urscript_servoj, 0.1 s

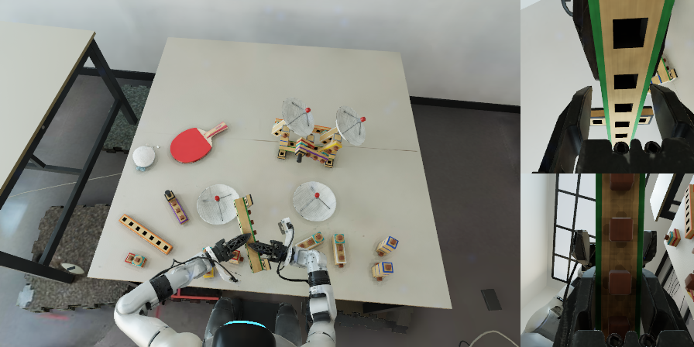R joints -42 -18 12 39 72 67 57, 296 20 150, 11 96 24, 21 22 -95, 31. L joints -48 68 -68 -17 39 3 16, 321 35 160, 61 -79 -6, 20 23 -95, 50. Camera 65 -12 1050, 47 2 -88, 6 -100 1
servoj([-0.7307, -0.3176, 0.2126, 0.6797, 1.2647, 1.1614, 0.9943]) # right
rq_move(160) # right
servoj([-0.8320, 1.1904, -1.1891, -0.3015, 0.6769, 0.0588, 0.2730]) # left
rq_move(102) # left

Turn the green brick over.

rq_move(255) # right
servoj([-0.8506, 1.1449, -1.1914, -0.2603, 0.6749, 0.0546, 0.2653]) # left
rq_move(98) # left
